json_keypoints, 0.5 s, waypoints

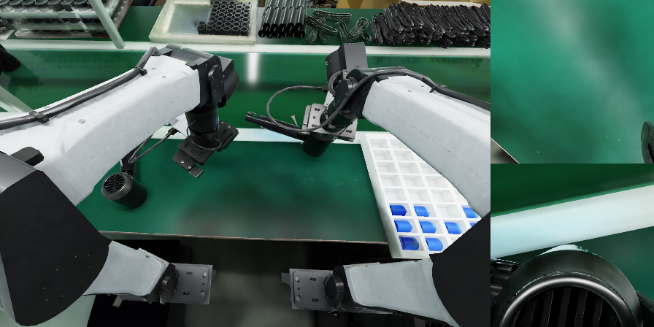R 372 -179 115, 39 -8 -92, -18 -98 1, 73. L 271 110 118, -2 8 -100, 84 -54 -6, 98. Camera 38 9 549, 46 3 -89, 4 -100 -1
{"right": {"points": [325.0, -168.8, 224.7, 380.3, -133.3, 114.1, 363.8, -224.7, 115.5]}, "left": {"points": [273.4, 100.4, 237.9, 320.1, 77.9, 114.7, 221.7, 141.9, 121.8]}}

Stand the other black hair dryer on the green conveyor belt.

{"right": {"points": [415.2, -174.5, 245.2, 472.8, -159.1, 138.0, 463.2, -209.5, 137.9]}, "left": {"points": [219.1, 172.9, 257.3, 278.7, 154.1, 139.1, 192.9, 235.0, 141.8]}}
